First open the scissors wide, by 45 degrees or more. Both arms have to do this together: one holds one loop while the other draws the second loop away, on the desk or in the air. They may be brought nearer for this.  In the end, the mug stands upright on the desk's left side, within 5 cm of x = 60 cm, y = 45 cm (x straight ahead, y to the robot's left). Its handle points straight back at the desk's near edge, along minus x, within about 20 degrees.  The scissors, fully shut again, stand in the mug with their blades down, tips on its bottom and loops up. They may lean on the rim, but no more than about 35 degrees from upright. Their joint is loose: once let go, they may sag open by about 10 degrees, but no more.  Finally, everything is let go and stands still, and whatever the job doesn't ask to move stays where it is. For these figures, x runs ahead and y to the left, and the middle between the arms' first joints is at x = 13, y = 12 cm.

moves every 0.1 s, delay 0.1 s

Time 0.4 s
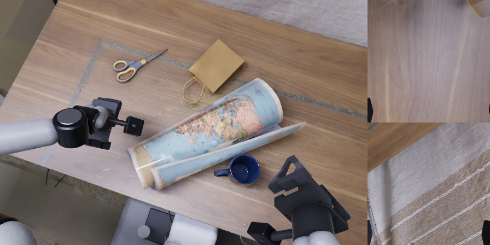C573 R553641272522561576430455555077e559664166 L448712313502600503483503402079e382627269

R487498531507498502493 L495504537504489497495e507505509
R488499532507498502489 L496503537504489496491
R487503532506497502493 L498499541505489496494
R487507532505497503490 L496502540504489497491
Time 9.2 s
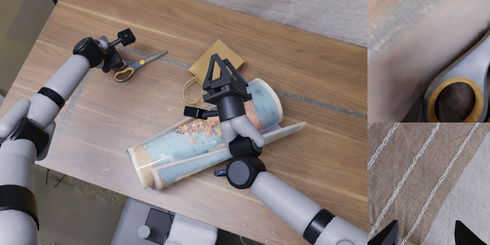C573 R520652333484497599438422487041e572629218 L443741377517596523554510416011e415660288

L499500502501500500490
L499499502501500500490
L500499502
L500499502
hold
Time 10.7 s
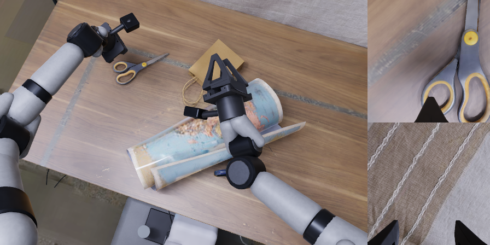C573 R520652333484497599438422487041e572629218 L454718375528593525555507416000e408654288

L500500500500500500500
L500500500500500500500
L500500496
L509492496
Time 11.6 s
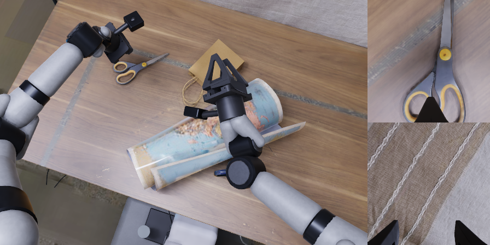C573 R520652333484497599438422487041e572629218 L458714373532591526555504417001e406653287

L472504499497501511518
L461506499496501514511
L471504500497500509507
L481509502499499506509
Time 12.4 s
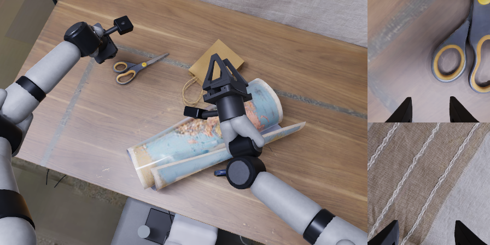C573 R520652333484497599438422487041e572629218 L444720374514597522552512415027e407650288

L501514499
L500512499
L499512499
L499510499
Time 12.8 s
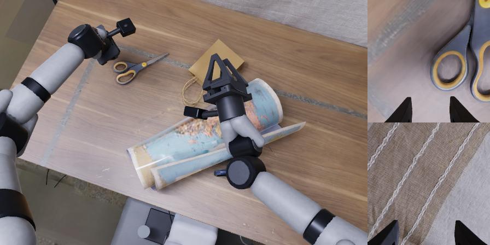C573 R520652333484497599438422487041e572629218 L445724374514597521551511415027e408651288

L499508500
L498507501
L497508501
L498507500
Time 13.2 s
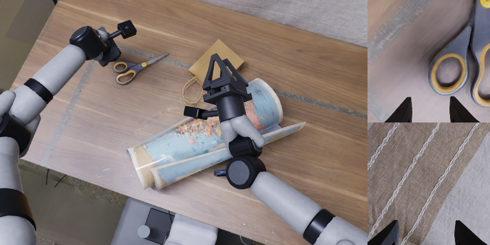C573 R520652333484497599438422487041e572629218 L445726374514597521551511415027e409652288

L498505499
L498502500
L498502500
L498502500
L498502500
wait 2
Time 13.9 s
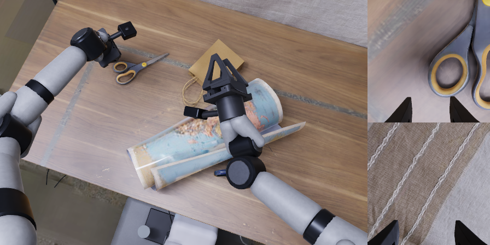C573 R520652333484497599438422487041e572629218 L445727374513597521551511415027e410653288

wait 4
L499507501500499500500
L499515501499498501500
L500522500
L503522500
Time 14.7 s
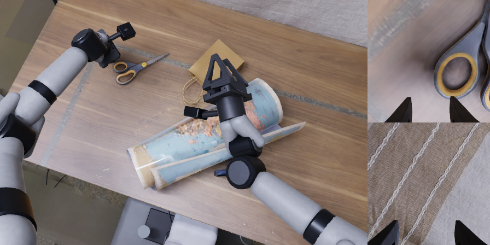C573 R520652333484497599438422487041e572629218 L443732375512597521553512416027e412655289

L503518501500499500500
L502513501
L504509501
L503507501
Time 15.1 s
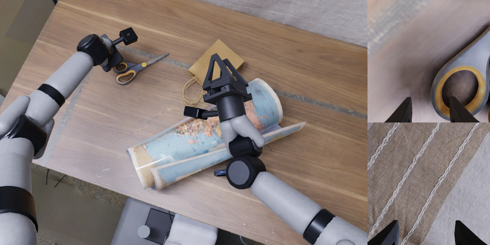C573 R520652333484497599438422487041e572629218 L444738375511597521554512417027e416658289

L502506501
L501507501
L502506501
L502503500
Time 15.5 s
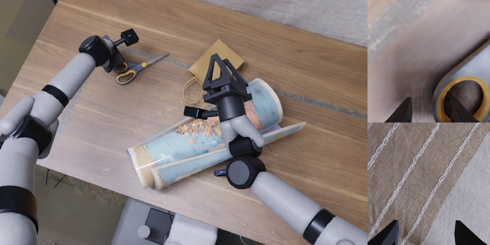C573 R520652333484497599438422487041e572629218 L444740376511597521554512417027e418659289

L502502499499500499490
L499503499499500499490
L498503498500500500477
L497503496500500500483
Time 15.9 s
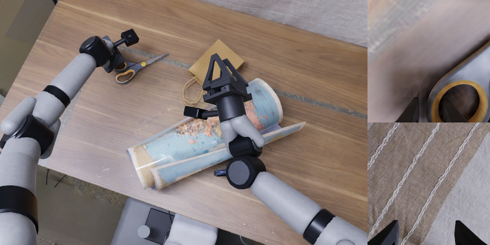C573 R520652333484497599438422487041e572629218 L444741376511597521554512417014e418659289

L497504496499500500490
L498504496499500500490
L500502497499500500490
L499502497
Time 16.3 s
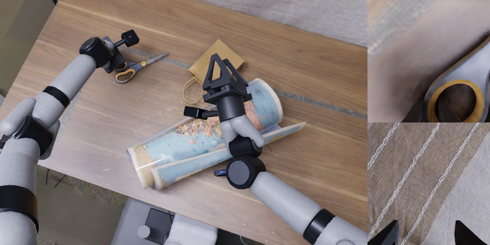C573 R520652333484497599438422487041e572629218 L444741376512597522554512416011e418659289

L499503497
L500502497
L500502497
L499502497
L499502498
L500502498
L501501499
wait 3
L500494499
L500487499
L502468500500500499490
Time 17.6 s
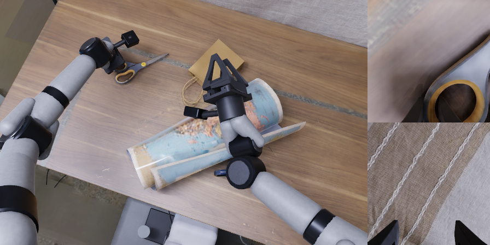C573 R520652333484497599438422487041e572629218 L444741375511597520554511416011e416659289

L507447503501500497490
L521440504504500493490
L532441505506500489490
L536450500506500488490
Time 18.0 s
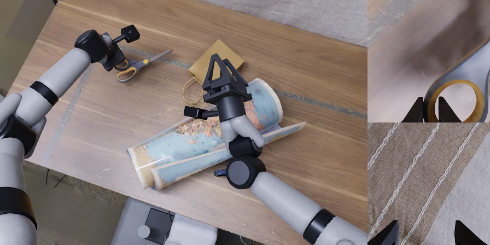C573 R520652333484497599438422487041e572629218 L450727371518597518554506416011e410654288

L536452498505499488490
L535452498505499488490
L534455497504499489490
L536455497504499489490
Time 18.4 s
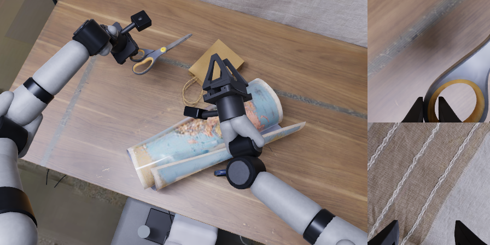C573 R520652333484497599438422487041e572629218 L467707368535591523556499417011e408654288

L538453497505499489490
L543452495505500488490
L543453494504500488490
L541453495504500489490
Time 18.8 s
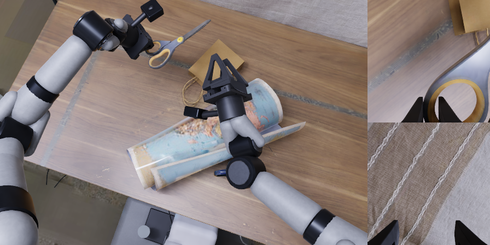C573 R520652333484497599438422487041e572629218 L479693365546585526557495418011e411656288

L542452494504500490490
L543451494504500490490e524496507
L542450494504500490490e526494507
L540447496505500491490
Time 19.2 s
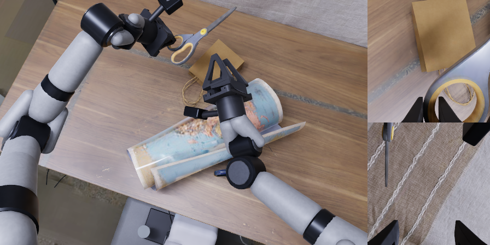C573 R520652333484497599438422487041e572629218 L498677360558577527555488417010e421658290

L540446497505499490490
L542448493504500490490
L542449493503500490490
L525465497503499494490
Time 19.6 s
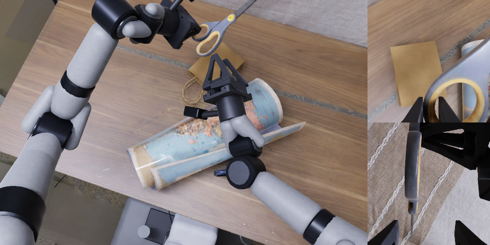C573 R520652333484497599438422487041e572629218 L513660357566569530554485417010e432658292

L509481501503499497490e505492502
L499492504e496493502
L496495507
L498492506
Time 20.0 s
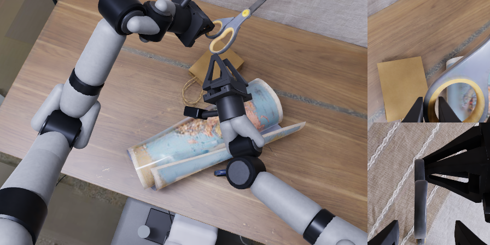C573 R520652333484497599438422487041e572629218 L516657356568567530553484417010e436656292

L499491504
L499493504
L499495503
L499497502
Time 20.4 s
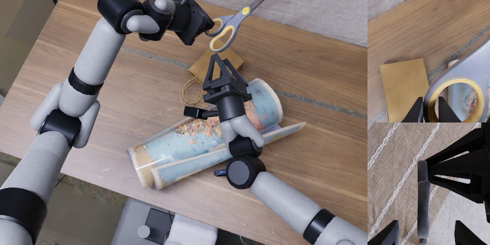C573 R520652333484497599438422487041e572629218 L517655356568566531553485417010e436656292

L499499502
L499499502
hold
hold
hold
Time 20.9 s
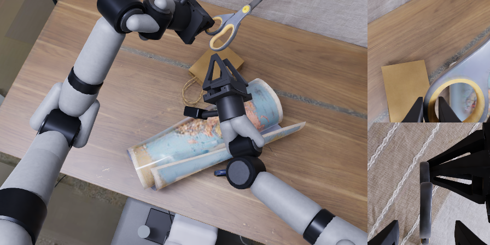C573 R520652333484497599438422487041e572629220 L516655357568566532553485417010e436655293

hold
R498500505502503500500
R498500510504506499500
R496503515505508499492
R497506518506511500492
R495505519504507500491e483497534 Le492492502
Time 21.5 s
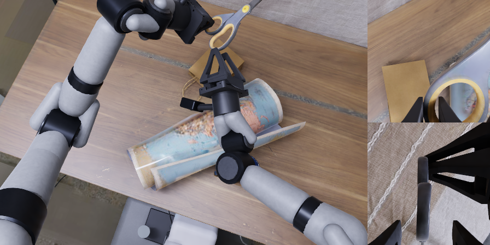C573 R520651337493490599436424488035e569629226 L516655357568566532553485417010e436655293

R494504518501503500495e486494525 Le490491502
R498498517501501499493 L499501498
R502494516 L501501498
R501496510501500500474 L501502499
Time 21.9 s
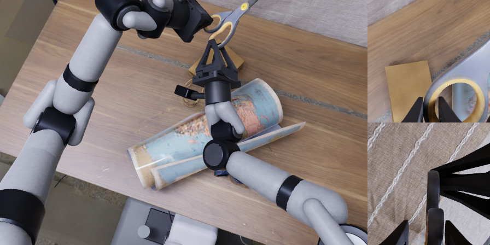C573 R520652345499488599435425490024e564629236 L515654358568566533554485417010e434653293

R497499504501499501476 L501502499
R500502502500500501490 L501501498
R501503501499500500491 L502500497
R501501501499500500491 L502500498e497495501
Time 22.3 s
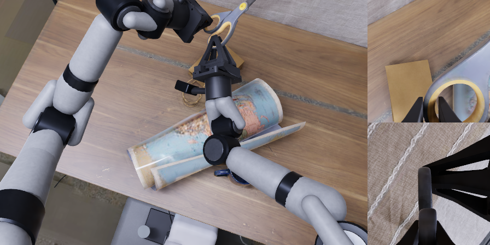C573 R519652345498486599435425488010e564629236 L515655358567566533555485418010e433653293

R500500501500500500491 L502499498e497495501
L501499498
hold
L499500504502504501490
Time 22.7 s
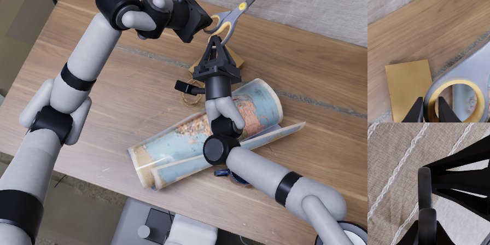C573 R518652346498487599435425488010e564629236 L515655358567566533555485418010e431651293

L500499507505507501490
L501497510508512501490
L499497515511514502490
Re498494502 L500495514512515502490
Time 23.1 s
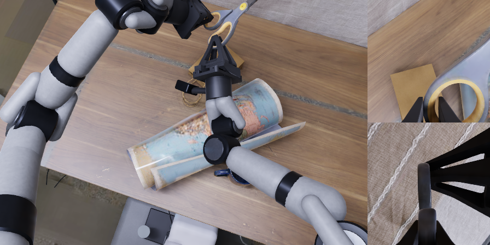C573 R519652346498487599436424489010e563629237 L516655362571564529541495409010e426643294

Re498494503 L500495515512515502490
L502494515512515502490
L503492514512516502490
L504492513512516501490
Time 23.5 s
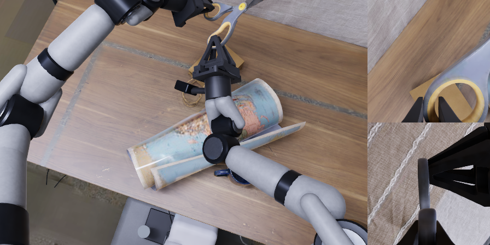C573 R518652346498487599436424489010e563628237 L518653368576561523520512403010e423635293

L505492512512516501490
L508492511512516501490
R502501500 L510492509512516502490
L510491508511515502490
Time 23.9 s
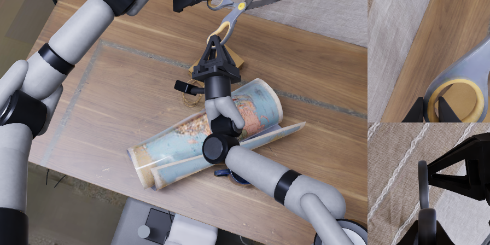C573 R518652346497487599435425488010e563628237 L520650373579559516497529404010e428632293

L511490507510515501490
L509491505508512500490
L508493503507509500490
L505496501504505500490
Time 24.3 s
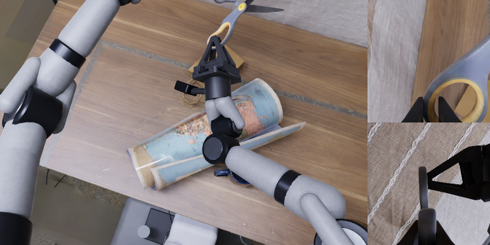C573 R518652346497487599435425489010e563628237 L523648375580559510481541411010e434630294

L503497500
L497501497496495499490
L494503494492490498490
L491506491490486497490
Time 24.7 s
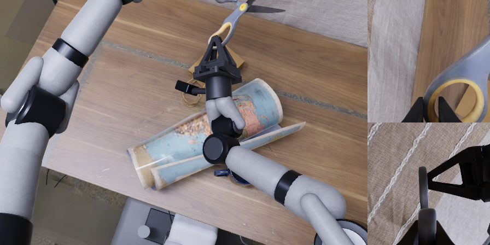C573 R519652346498486599436424488009e563628237 L523648374579560512487536408010e433630293

R499502500 L487507492490484497490
R498503500 L488507491489484497490
R498503500 L489508490489484498490
L491507489489483498490
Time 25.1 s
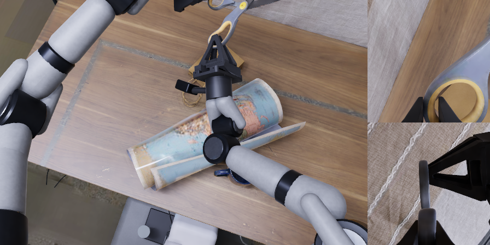C573 R519651346498486599435425488009e563627237 L519650370578560519507522403010e425632293

L492506488489484498490
L494506487488484497490
L495505487488484497490
L497504487489485498490
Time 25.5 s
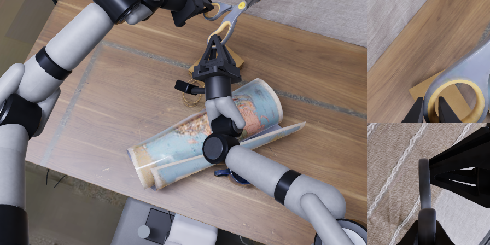C573 R518651346497486599435425487009e563627237 L516653364573563527533502406010e423637293

L499503489491487498490
L500501491493490498490
L500501493495492498490
L501500494496493498490
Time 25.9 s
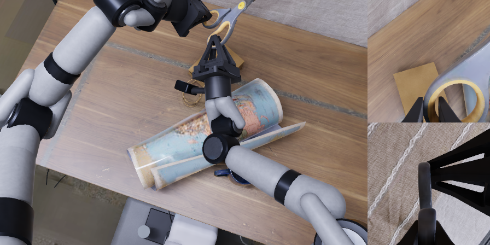C573 R518651346497486599435425487009e563627237 L515654360569566531547492412010e426643294

L501500494496494498490
L501500495496495498490e504505500
L502500496497496498490e501501500
L501501497497496499490
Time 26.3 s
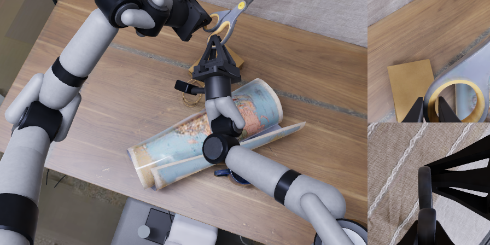C573 R518652346497486599435425488009e563627237 L515655358567567532553486417010e429648294

L500501496497495499490
L501499497498497499516
L503500497498500499516e500500500
L503500497499501499513
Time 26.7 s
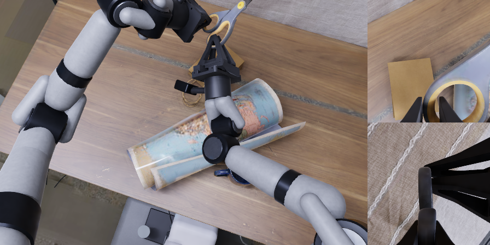C573 R518652346498486599435425488009e563627237 L515655357566567533556484419023e430649294

hold
hold
L500503500
L500502500
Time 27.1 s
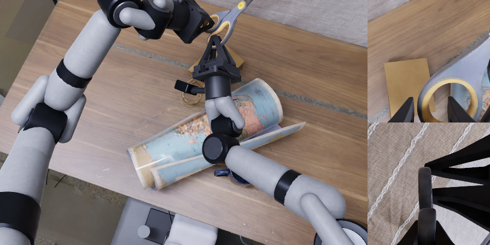C573 R518652346498487599435425488009e563627237 L515655357567567533556484419024e430649294

hold
hold
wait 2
L493493496
L487486493
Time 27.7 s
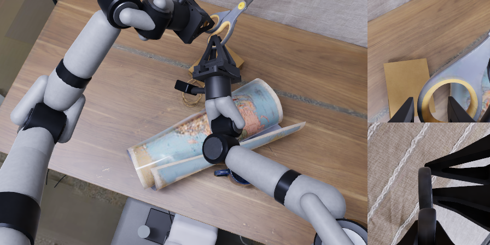C573 R518652346498487599435425488009e564628236 L515655357567567533556484419024e429649294

R505499494498498505491 L486486493
R510498488497497509491 L487490499e486492500
R515496480497495515491 L485494497501501501500e478485500
R515496476497493517491 L483494495502503503500
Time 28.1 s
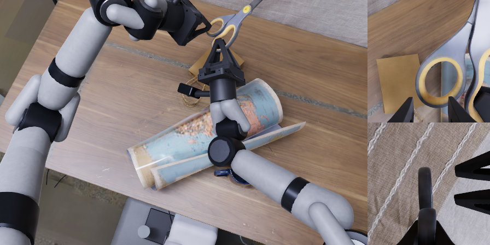C573 R521652342495491599445417489009e567630229 L511652352567568529553482417024e426647294

R519497474496493519491 L489493491503507503500
R520496474496493519491 L495500487503510504500
R518495474496494519491e511511457 L495507489504511505500e475473495
R518495474496494519491e508510459 L494506490504510505500e474470493
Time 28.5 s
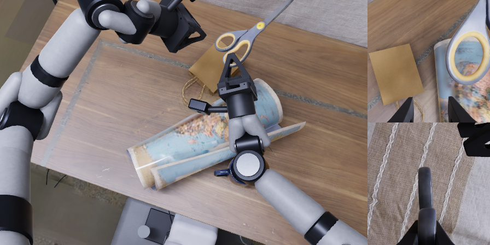C573 R529653332487496599470405493009e573637212 L511653344569570518540484410024e418641293

R516494475497494518491 L491500493505510505500
R518492476498495518491 L494498492506510504500
R517496476496494518491 L496503489505511504500
R517499477495494518491 L496505489504512504500
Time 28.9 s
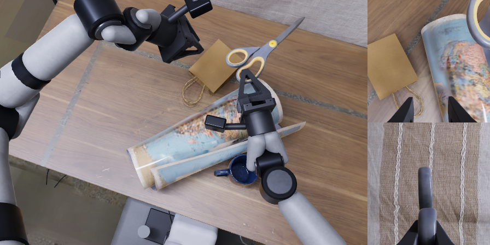C573 R535652322478498598496400497009e575643196 L510655338567573509525490404024e412633291

R517499478495495518491 L495503490504511504500
R516500478494495518491 L496502489505511504500
R516501478493495518491 L498503488505512504505
R516502478493495518491 L497504489504511504505
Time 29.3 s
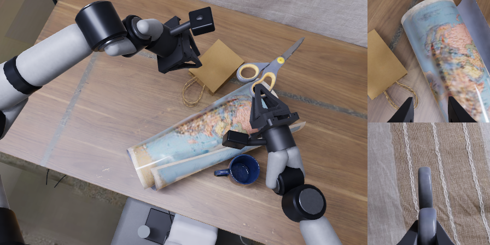C573 R540651313470500595521402507009e572652183 L509658331564577499507493400026e408628289

R517503479493495518491 L497503489504511504500
R518504479493496519491 L497503488505512504500
R516504480493496518491e484530479 L498503487505512504500
R515505480492496518491e483531481 L498504487505512504500
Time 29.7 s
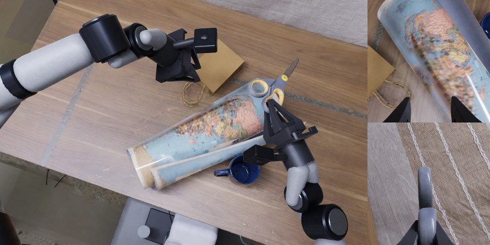C573 R547656305464504593545413521009e567660174 L508661324559580491490496401029e407625287

R511494480494495517491 L498504486504512504500
R509491481495494516491 L497504486504512504500
R512501482492495516491 L498504486505512504500
R514503481492496516491 L498505486505512504500
